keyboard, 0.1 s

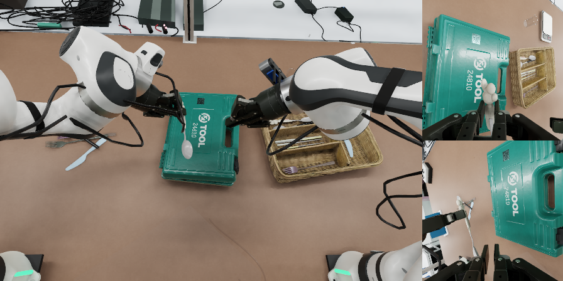R 91 619 372, -66 75 2, 74 66 -10, 13. L -52 660 424, 65 75 13, 75 -66 2, 19. Camera 903, 5 89 45, 100 -6 0

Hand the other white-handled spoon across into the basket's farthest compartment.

R> a10 r3 s6 i1 q2 j1 L> d11 r1 s3 i1 e1 l1 x19
